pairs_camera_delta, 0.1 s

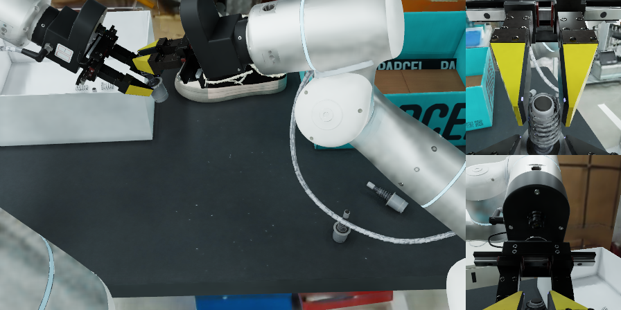R -140 -148 782, -92 6 39, 23 -73 65, 15. L -137 -116 818, 86 46 23, -22 74 -64, 31. Camera 813, 1 -66 -75

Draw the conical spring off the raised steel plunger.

R: position x=-7 y=-17 z=-17 rotation rx=+0.6 ry=+0.0 rz=-0.1 grip=-4 | L: position x=+0 y=+0 z=+0 grip=-31
